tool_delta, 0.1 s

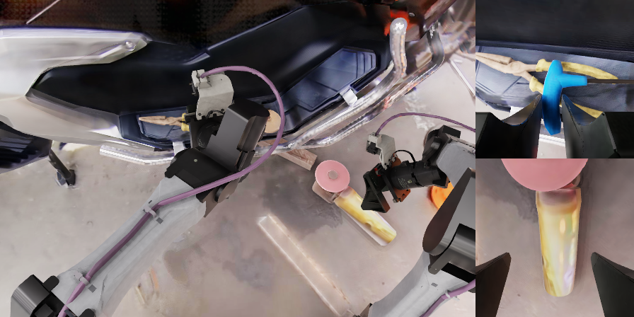R 346 779 314, -50 84 21, 71 26 65, 86. L -79 552 371, -38 37 85, 93 16 34, 20. Camera 899, 0 88 48, 100 0 0

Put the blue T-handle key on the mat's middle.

R500500500500500500501 L499503502500499501480
